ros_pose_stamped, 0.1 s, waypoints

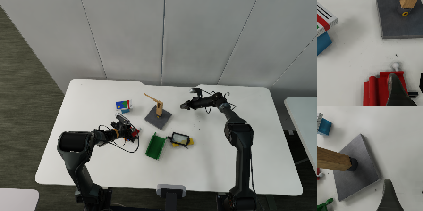R 525 -107 76, 19 72 -67, 46 -67 -59, 39. L 356 195 85, 57 -48 -67, -58 -81 9, 29. Camera -80 48 1042, 53 0 -85, 4 -100 3
right_pose: {position: {x: 0.5253, y: -0.1070, z: 0.0761}, orientation: {x: -0.895, y: -0.184, z: -0.182, w: 0.364}}
right_gripper: {position: 0.0387}
left_pose: {position: {x: 0.3558, y: 0.1952, z: 0.0853}, orientation: {x: 0.875, y: -0.262, z: 0.373, w: 0.163}}
left_gripper: {position: 0.0289}

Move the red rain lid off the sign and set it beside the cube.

right_pose: {position: {x: 0.5253, y: -0.1078, z: 0.0766}, orientation: {x: -0.896, y: -0.186, z: -0.183, w: 0.361}}
left_pose: {position: {x: 0.3372, y: 0.2136, z: 0.0732}, orientation: {x: 0.892, y: -0.262, z: 0.337, w: 0.149}}
left_gripper: {position: 0.0286}
